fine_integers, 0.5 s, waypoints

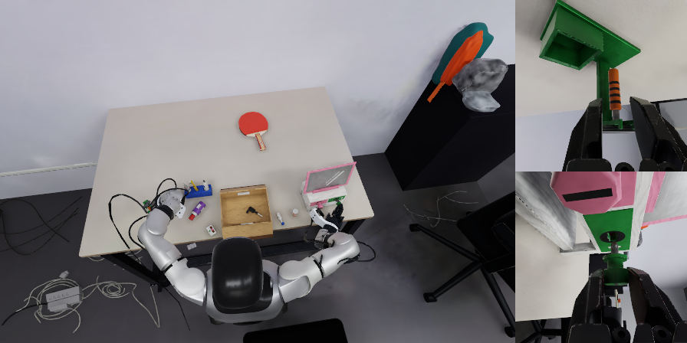R 303 -378 68, 83 -55 -11, 2 -16 99, 20. L 344 346 74, 20 62 -76, -95 31 1, 23. Camera -134 -40 1051, 54 -2 -84, -5 -100 -1
30283,-37755,6840,15864,7297,8294,2033,34403,34643,7393,-14720,20416,5509,2324

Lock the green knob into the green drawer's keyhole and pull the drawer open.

30463,-37658,6729,16070,7253,8336,0,34417,34634,7402,-14717,20415,5505,2424
